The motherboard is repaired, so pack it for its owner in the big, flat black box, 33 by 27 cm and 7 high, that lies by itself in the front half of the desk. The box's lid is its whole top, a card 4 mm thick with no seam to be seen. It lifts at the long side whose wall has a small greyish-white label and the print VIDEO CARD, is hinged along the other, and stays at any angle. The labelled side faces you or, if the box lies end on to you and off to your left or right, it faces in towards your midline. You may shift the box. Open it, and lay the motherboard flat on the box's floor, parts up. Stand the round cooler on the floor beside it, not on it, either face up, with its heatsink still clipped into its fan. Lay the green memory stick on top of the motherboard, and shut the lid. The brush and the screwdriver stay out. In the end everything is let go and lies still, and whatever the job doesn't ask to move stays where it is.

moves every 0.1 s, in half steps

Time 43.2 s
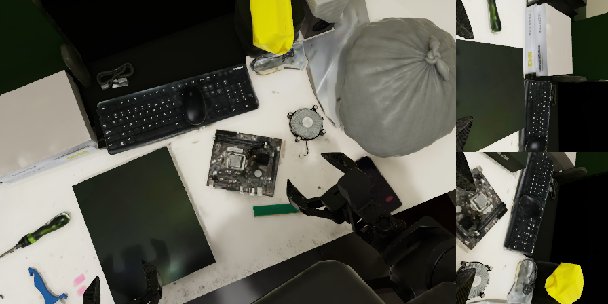C578 R537725290450557565580501560095e613654181 L438727235471558576594501534095e491655115

R487510495500494500460 L502494510498504504460
R472520490502488501460 L503490520496508507460
R454530485501482503460e538516553 L504478536496514512460e427516493
R443538479501478503460e542522567 L504474545493516514460e407522497
R429546477504472502460 L510468555491522518460
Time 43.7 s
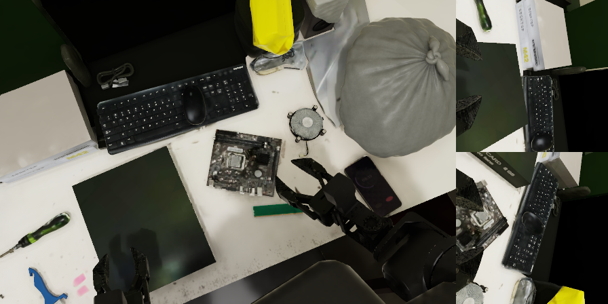C578 R529730287443556560573502568050e618656189 L439726240473560575596510527049e481658114

R423552474504470502460 L511462562493524519460
R416554475503468504463 L508460567493524521464
R414556475503466504477e492550572 L509458570492526523478
R412556474504466502491e483550572 L510456573493526521491
R412556474505466503500 L509454574493526521500
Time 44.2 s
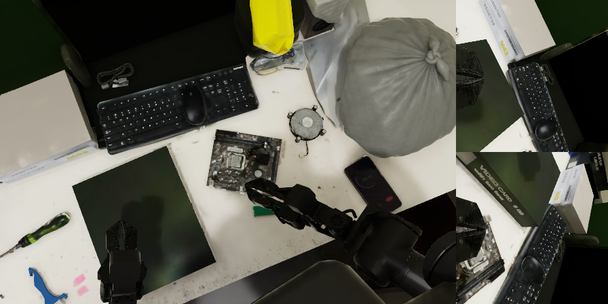C578 R506746278425553540548502588000e615669205 L441717256478564574595531502000e458670128

R413552477504468505500 L510454573491526522500
R421552479504470502500 L511452574492528523500
R429542485504474502500 L510452575492528523500
R437536487503478504500 L507454573492526523500
R453528491503484504500 L506454571493524521500
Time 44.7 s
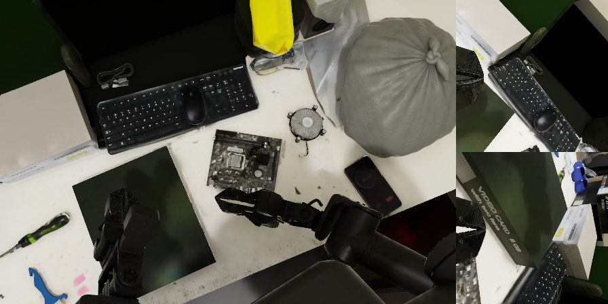C578 R490757272417551523527501596000e606678216 L443710270482568571587545479000e436676153

R463522492502488501500 L505460564493524521500
R475514496502492501500 L503468551495518518500
R481506497502494501500e492506523 L499478536495512513500
R492504498e501502521 L502486526493508510500
L502488522493506510500e540530541
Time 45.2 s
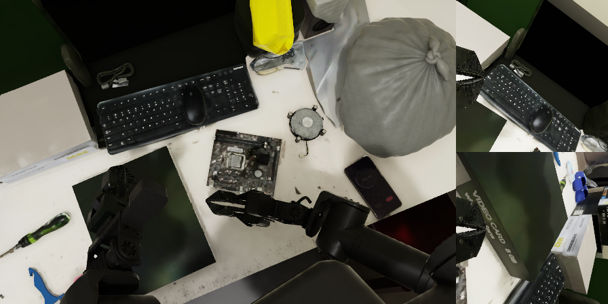C578 R484760271415549518520500598000e602680222 L443702282484568572575555464000e425672171

R501502503 L508494515492504507500e542532536
L515498510493506505500e532522530
L516500508495506504500e518512521
L508502506
L503500504
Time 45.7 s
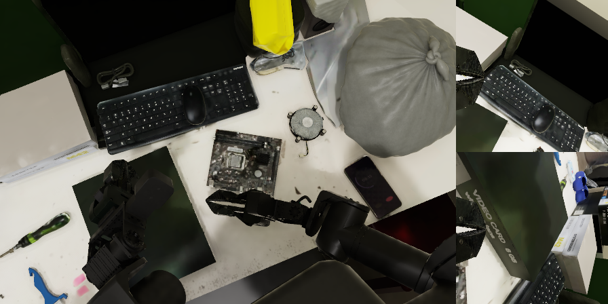C578 R484760271415550518520499598000e602681222 L444702284484570569572556460000e430676176

hold
hold
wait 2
R476514508
R450526514
R445518514
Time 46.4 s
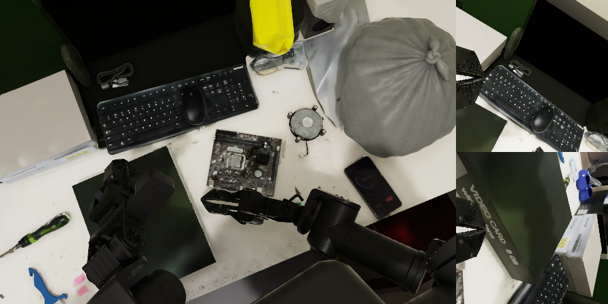C578 R479764272416550518520500598000e597682224 L444702284484570570572556460000e430676176

R457502505
R467496494e485504515
R478494491e497502519
R491496495
R493490496
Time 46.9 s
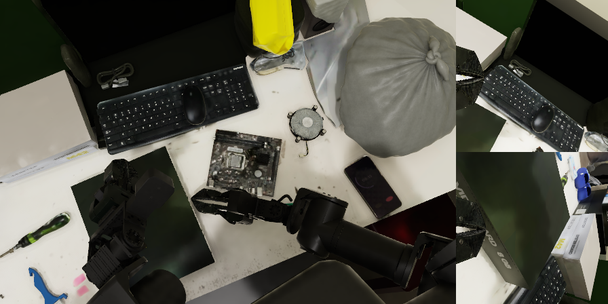C578 R474764272416550518521499598000e594684227 L444702284484570570572556460000e430676176

R493484496
R491478495
R492476494
R492476494e512496511
R492476494e513496514
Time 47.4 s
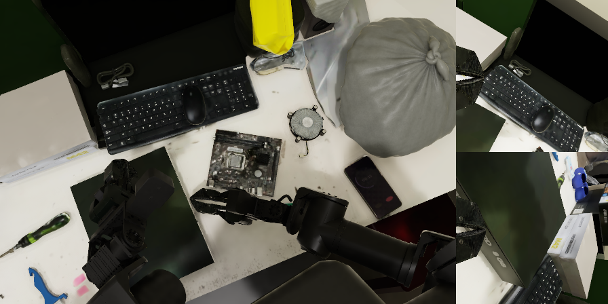C578 R474761272416550519521500598000e596683228 L444702284484570570572556460000e430676176

R492478494
R491478495
R491476495
R496482495
R497482496
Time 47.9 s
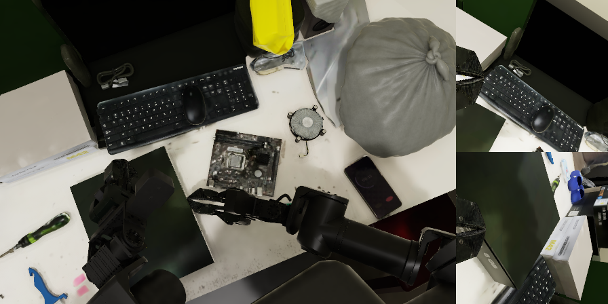C578 R472756271415550518520499598000e598682229 L444702284484570570572556460000e430676176

R497482496
R504490502
R511500506
R512504506
R510504503
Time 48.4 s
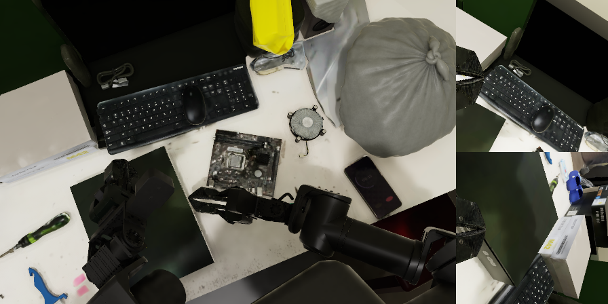C578 R473755272415550518520499598000e599682229 L444702284484570570572556460000e430676176

R504502500
hold
hold
R503530499
R504560500
R504558500
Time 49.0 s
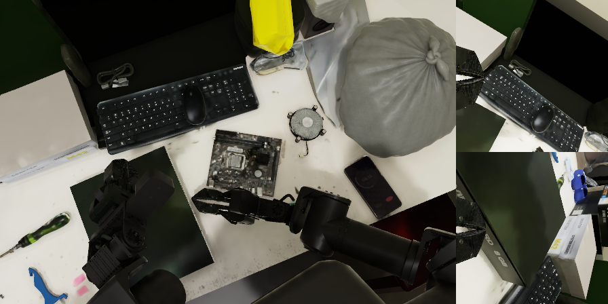C578 R475762272415550518520500598000e597683229 L444702284484570570572556460000e430676176

R487524495
R471500491
R475494492
R486494493
R489488494e504498513
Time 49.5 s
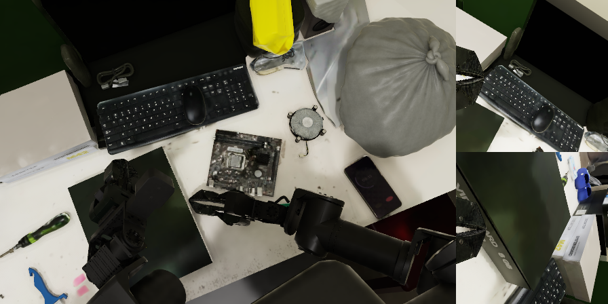C578 R472764271416551519521500598000e594684229 L444702284484570570572556460000e430676176

R489482494e509498514
R491476495
R492476498
R493478496
R493478496
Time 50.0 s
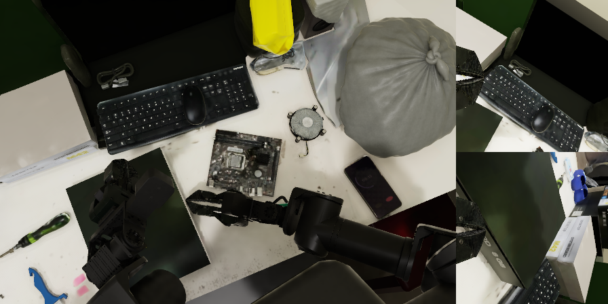C578 R471761271415550518521499598000e595683231 L444702284484570570572556460000e430676176

R496480495
R496480495
R495480497
R495480497
R495478497
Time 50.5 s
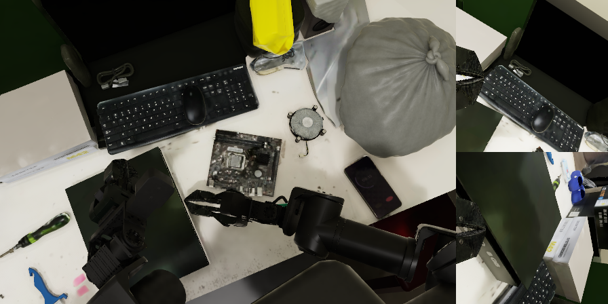C578 R470756270416550518520499598000e597683230 L444702284484570570572556460000e430676176

R495478497
R502488501
R508496502
R513502505
R511504506
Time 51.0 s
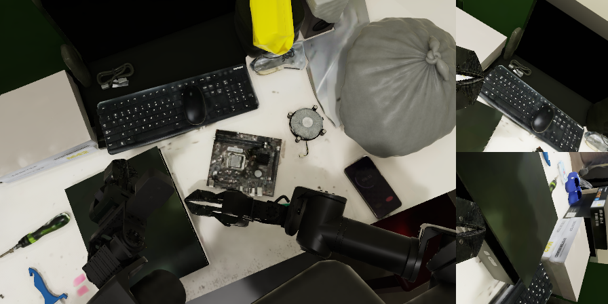C578 R471754270415550518520499598000e598682230 L444702284484570570572556460000e430676176

R507504504
R504502502
R504502502
R504502502
R504502502
R504502502
R504502502
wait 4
R498512499
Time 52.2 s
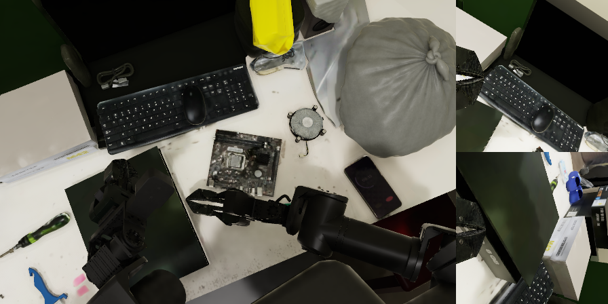C578 R472755271415550518520499598000e598682230 L444702284484570570572556460000e430676176

R495526497
R476518490
R459502483
R458470485499494506500
R468448488500488509500
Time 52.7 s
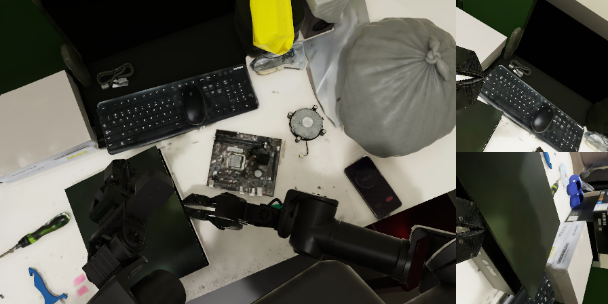C578 R467756268414549515518501598000e595683231 L444702284484570570572556460000e430676176

R472426492502484514500
R472414488501480519500
R472408485501476521500
R472408485501474521500
R465414489503476520500
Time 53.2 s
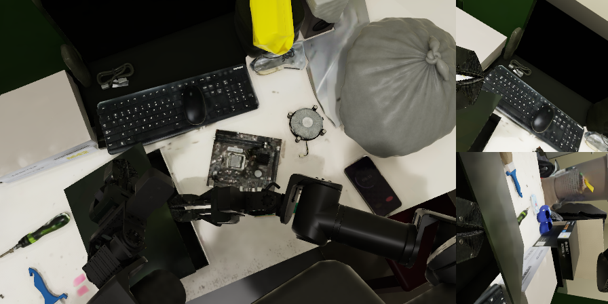C578 R461737263407536498500503600000e597682236 L444702284484570570572556460000e430676176

R460422490503476520500
R459434488502480517500
R463446492502484514500
R467456490501486512500
R471466494502490510500
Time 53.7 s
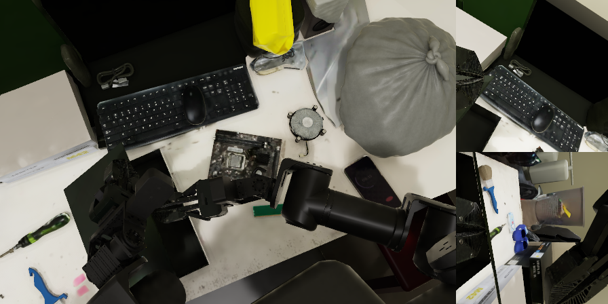C578 R452722260404523482481500598000e593683243 L444702284484570570572556460000e430676176

R479474496501494507500
R487482495
R492490498
R493492496
R495492497
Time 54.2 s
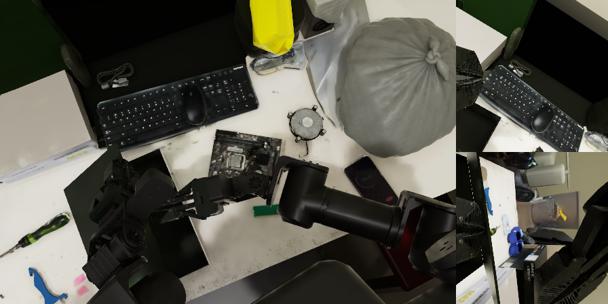C578 R451720260404521480480500598000e591683244 L444702284484570570572556460000e430676176

R495494497
R495494497
R495494497
R496494498
R496494498
R496496498
R496496498
R496496498
R496496498
R496496498
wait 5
R518500509500498500540
R534498518500500500540
R558502532501502498540 L512506506
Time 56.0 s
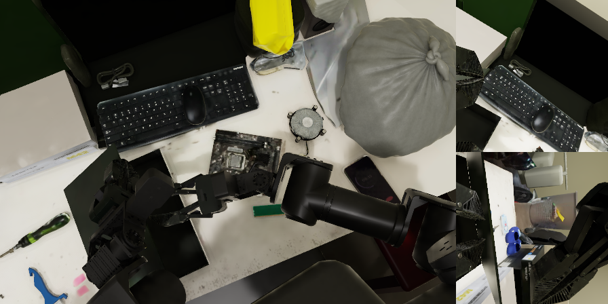C578 R454718262404520480479500598031e594682244 L445702284484570570572556460000e431676176

R571506532499504497540 L525510513e536522514
R582514545496514491540 L538518518e552530518
R588518548493520487540 L549534519
R588520548492526485533 L549548519
R583522548490532481521 L542558519
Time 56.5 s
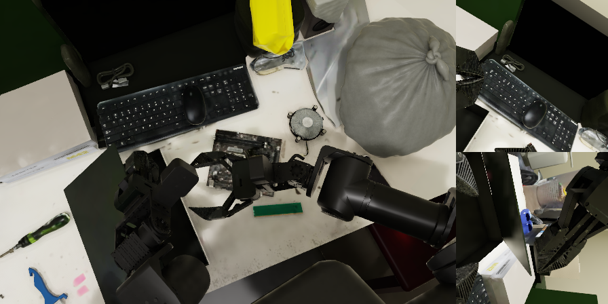C578 R473720274404527495496506600088e609675242 L454708290484569570572557460000e441682179

R581520544489532483510 L523576503e582532455
R579520543490532484500e549472462 L503582495e574526439
R580522546490532481500e542474463 L468568474496494498500
R578518545489532483500 L448538466
R579518548490532484500 L428492465
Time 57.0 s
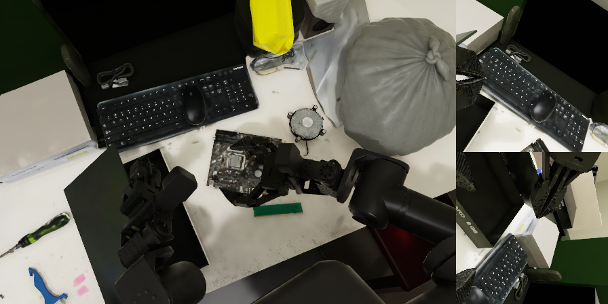C578 R492724287411542520528513595095e620669234 L450721287484570570573556460000e450685167

R578520545489532483500 L423462462
R578518545489532483500 L419442465
R577516547490532484500 L420438463
R577516547491532482500 L409442459
R575514546489532483500 L403450456
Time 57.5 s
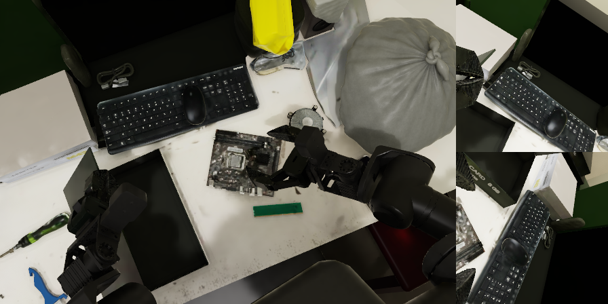C578 R511729300428557540556515581095e625665228 L431706279485569570573556460000e438678157

R574512548489532486500 L397464451
R575512550492532485500 L398474449
R573514549490532484500e478518477 L398482449
R573512551490534484500e471526483 L401486453
R571506555491534486500 L412496457
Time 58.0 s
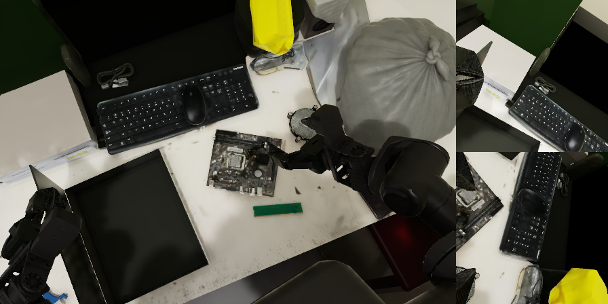C578 R530733312452571551580511560095e621669224 L408700268484569570572556461000e433670144

R571506555491532486500 L424500460
R571508555492532485500 L442504468
R565508552494532486500 L454504476
R553506546494528490500 L473504483
R546506537493522492500 L481502488
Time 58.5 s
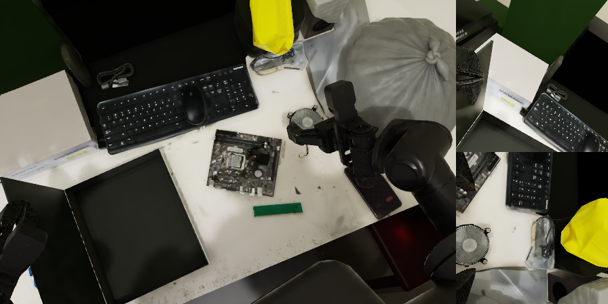C578 R547736323476580555593503536095e612675226 L396700263483570570573557461000e434668139

R538504531497518494500 L492502494
R529504526498514495500 L496502495
R518506514497508496500
R511502510496506498500
R507502504
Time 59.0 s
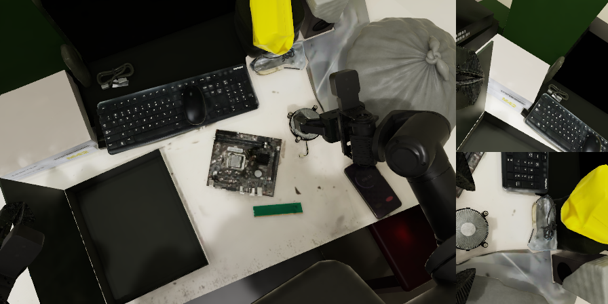C578 R552736327484582555596500528095e607678229 L396700262483570570573557461000e434668139

R503500504
hold
R503502499
R504502500
R504502500
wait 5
L518500509500500500540
L535502516498502499540
L559498529500504500540
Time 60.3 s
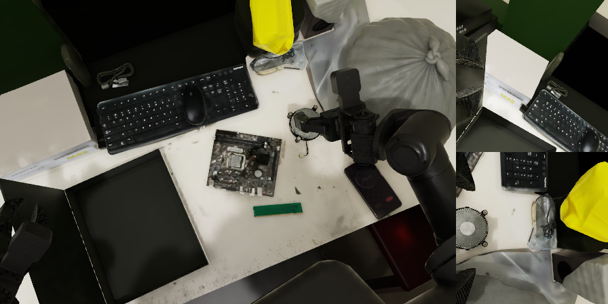C578 R553736328485582555596500527095e607678229 L400701264484571569573556460031e433668140

L570498534499502502526
L591510538497510501514
L601522536493516501507
L602542526486524502500
L606552521483530502500
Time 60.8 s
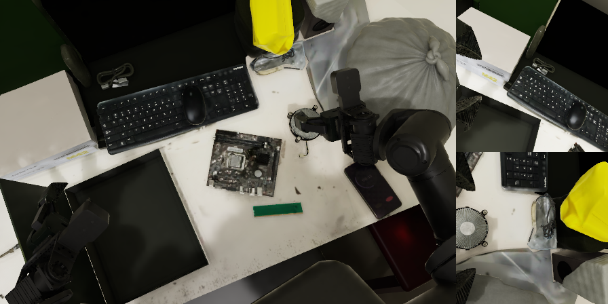C578 R553736328485582555596500527095e607678229 L420707270490575565568553450051e430670148

L600560516480532503500
L600562516480532503500
L597560517482532504500
L600560516480532503500
L599560518480532503500
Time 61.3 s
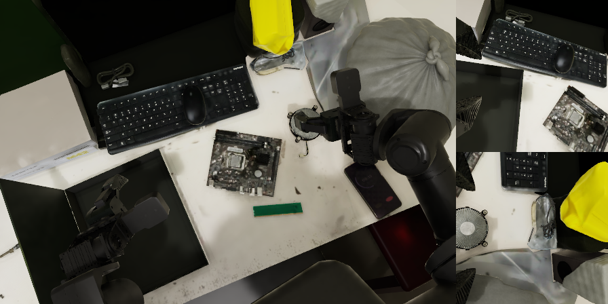C578 R553736328485582555596500527095e607678229 L445724272504586550549542424051e427672160

L600558520480532503500
L598558519480532503500
L598558519482532504500
L596558519482530504500
L599560518480530503500
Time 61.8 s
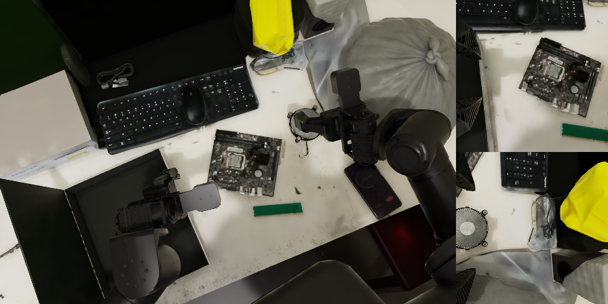C578 R553736328485582555596500527095e607678229 L472742275513595528521525406051e434678180

L596558519480532503500
L596558519482532504500
L593556517482530504500
L589554515482528504500
L573546515485524503500
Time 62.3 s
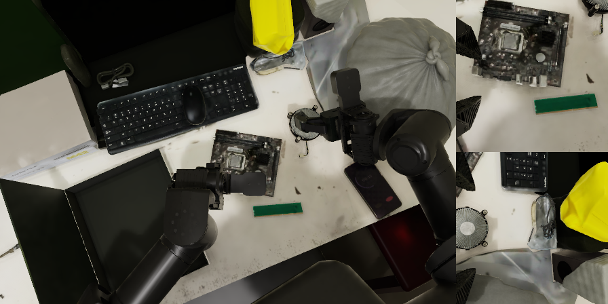C578 R553736328485582555596500527095e607678229 L495757278516598507495508400051e447680199

L563540513487522502500
L548530511489516503500
L539522511492512503500
L525512508497508501500
L515506506499506502500e503488524
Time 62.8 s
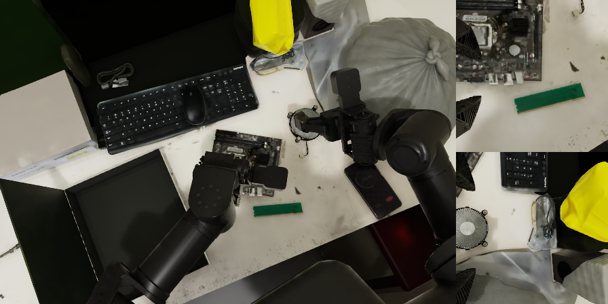C578 R553736328485582555596500527095e607678229 L505763279515599498484500401051e455679209

L509502505e497490519
L501496512
L501498507
L502498505
L502498505
L502498505
L502498505
L503498504
L503496504
L503496504
L503498504
L501498503
L501498503
L502518501
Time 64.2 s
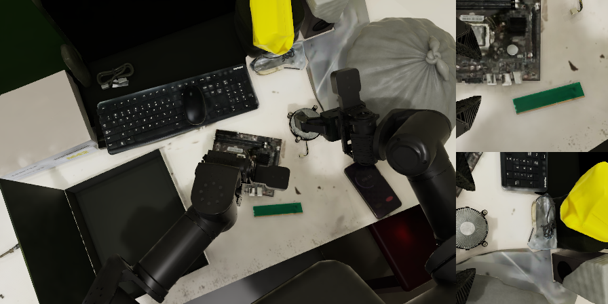C578 R553736328485582555596500527095e607678229 L506764280514599497483500402051e455677211

L501538498
L503542495
L503538495
L504528497
L504522497
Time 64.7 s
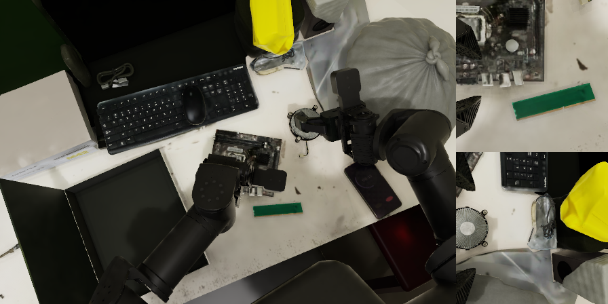C578 R553736328485582555596500527095e607678229 L505773279514599497483500401051e458678211

L505514498e499494511
L505510498e496494512
L495502504
L495500504
L498498504
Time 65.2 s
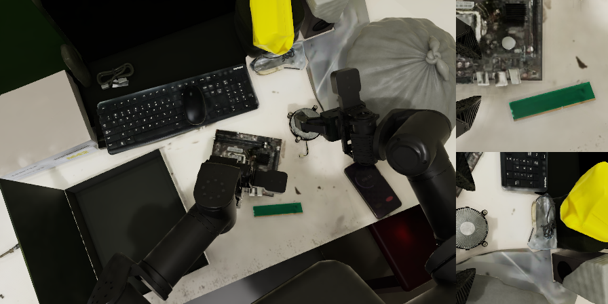C578 R553736328485582555596500527095e607678229 L506775279514599497482500402051e458677213

hold
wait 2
L499500502500500500460
L499500502500500500460
L499500502500500500469
L502498501500500500487
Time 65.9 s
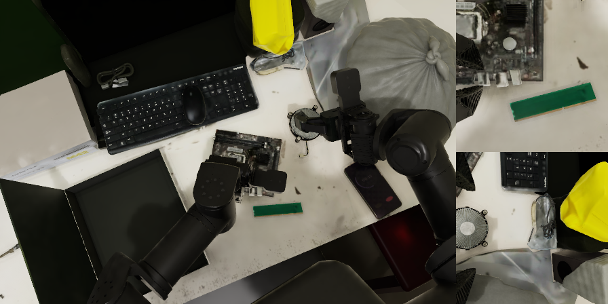C578 R553736328485582555596500527095e607678229 L506775279514599497483500402023e458677213

L502500501500500500489
L502500501500500500489
L502500501500500500489
L502496501
L500492500
L500474500
L501458503
L503460508
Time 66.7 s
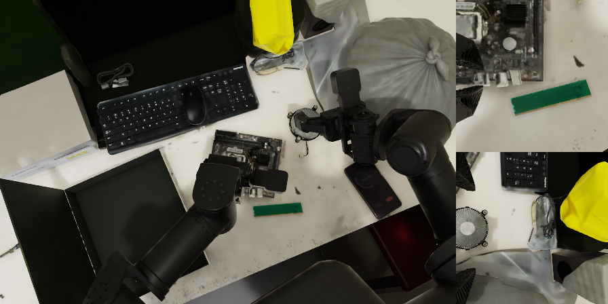C578 R553736328485582555596500527095e607678229 L506770278514599496483498402023e456677212

L502470510
L499484506
L499492506
L499494506
L499496506e493494505
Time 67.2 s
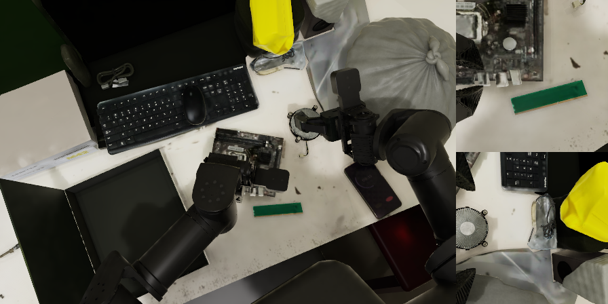C578 R553736328485582555596500527095e607678229 L506768278514599496483499402023e455677212

L499496506
L499494506
L502496505
L502496505
L500496504
L500496504
L502496505
L502496505
L502496505
L500478504
